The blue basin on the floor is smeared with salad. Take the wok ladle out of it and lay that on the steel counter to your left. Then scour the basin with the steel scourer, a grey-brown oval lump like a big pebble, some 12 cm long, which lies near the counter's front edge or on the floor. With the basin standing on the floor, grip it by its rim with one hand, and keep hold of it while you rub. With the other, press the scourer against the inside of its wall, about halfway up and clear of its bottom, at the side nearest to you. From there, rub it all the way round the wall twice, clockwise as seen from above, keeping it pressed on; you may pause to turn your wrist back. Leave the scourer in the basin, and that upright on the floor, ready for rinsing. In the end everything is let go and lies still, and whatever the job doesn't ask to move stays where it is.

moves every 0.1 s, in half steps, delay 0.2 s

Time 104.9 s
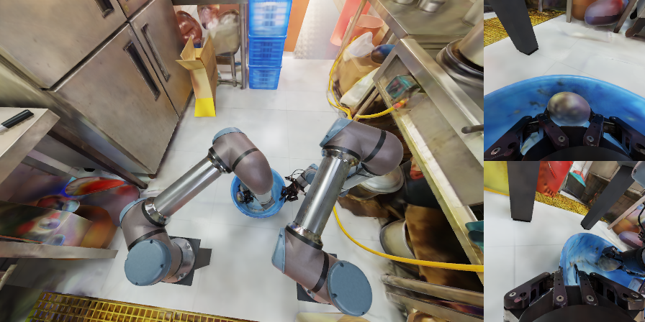C560 R555767319438564455422457546025 L483782331447582479462500593078

R505500506 L485502537498534501490
R505500506 L485504539498538501490
R505500506 L487504533498532501490
R505500506 L488504534500532503490
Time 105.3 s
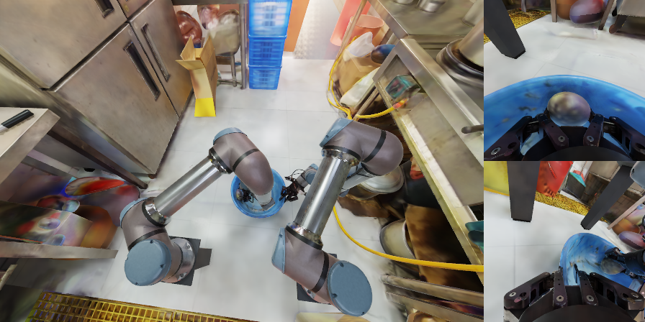C560 R555767319438564455422457546025 L481781336445582486476500597078

R505498506 L491504537500532503490
R505498506 L492504542500534503490
R505498506 L493504540498532501490
R505498506 L497504542498532501490
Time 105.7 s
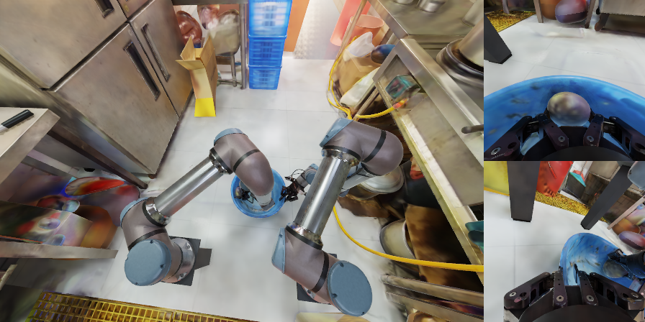C560 R555767319438564455422457546025 L481781341443582494489500599078

R505498506 L500504543498532501490
R505500506 L501504544500534500490
R505500506 L503504546500534500490
R505500506 L500504536501526502490
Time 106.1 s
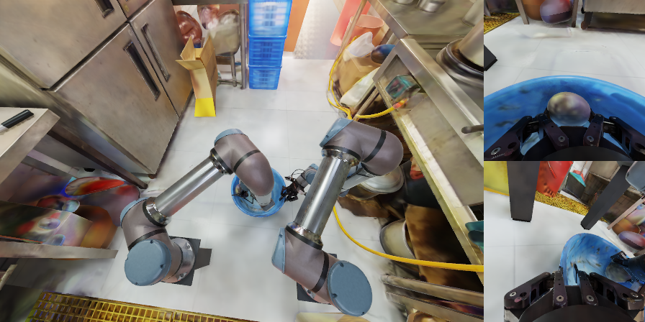C560 R555767320438564455423457546024 L481782346443582502503500600078

R505500506 L501502534500526503490
R505500504 L502502536500526503490
R505498504 L505502539500530503490
R505498504 L507504542498530501490
